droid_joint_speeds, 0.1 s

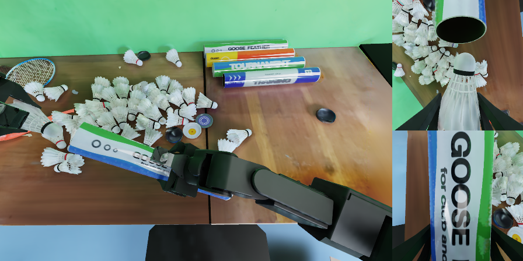R joints -19 17 64 -115 -19 8 52, 365 114 149, 27 76 -59, 96 -23 14, 63. L joints 46 -80 -39 119 61 -75 -69, 404 351 308, 29 -5 -95, -90 34 -29, 46. Torso joints 60. Base. Camera 221 24 562, 52 4 -85, 2 -100 -3

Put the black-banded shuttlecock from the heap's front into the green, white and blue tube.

[0.00, 0.00, 0.00, 0.00, 0.00, 0.00, 0.00, 0.52, -0.06, 0.14, -0.18, 0.18, 0.00, 0.39, -0.27, 0.54, 0.000, 0.000, 0.000, 0.00]
